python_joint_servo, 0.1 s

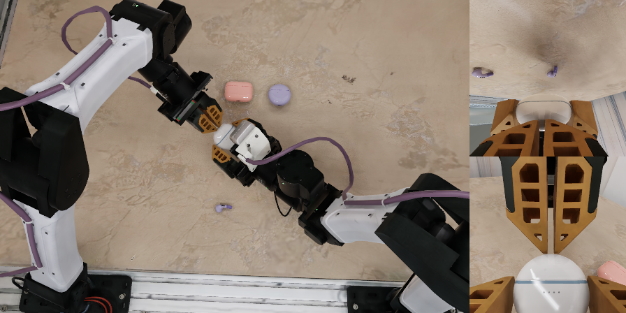R joints 50 104 30 61 0 -9, 289 34 93, 64 74 -23, 77 -62 14, 49. L joints -21 120 99 -78 44 -67, 306 61 115, -36 -60 -72, 77 -62 13, 0. Camera 18 16 802, 31 0 -95, 4 -100 1
right.servo_j([0.867, 1.819, 0.522, 1.067, 0.008, -0.155])
right.gripper.move(0.049)
left.servo_j([-0.370, 2.101, 1.730, -1.361, 0.763, -1.169])
left.gripper.move(0.000)

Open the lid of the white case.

right.servo_j([0.868, 1.820, 0.523, 1.088, 0.009, -0.152])
right.gripper.move(0.042)
left.servo_j([-0.361, 2.100, 1.744, -1.391, 0.762, -1.154])
